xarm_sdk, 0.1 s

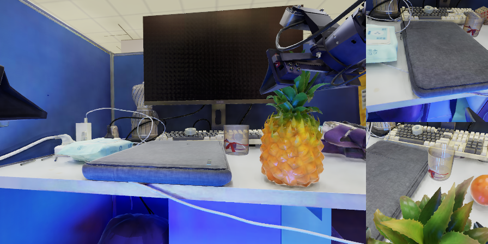R 320 -208 167, 89 26 -37, 28 -96 0, 88. L 238 212 118, 88 -40 -25, -38 -91 13, 88. Camera -34 -21 115, 100 0 -2, 0 -100 -1
right.set_servo_cartesian([319.8, -207.5, 166.8, -180.0, -68.2, 16.2])
right.set_gripper_position(850)
left.set_servo_cartesian([238.4, 212.2, 117.7, 151.9, -73.7, 4.4])
left.set_gripper_position(850)

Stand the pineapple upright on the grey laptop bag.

right.set_servo_cartesian([320.7, -206.6, 166.6, -179.4, -69.3, 15.6])
right.set_gripper_position(451)
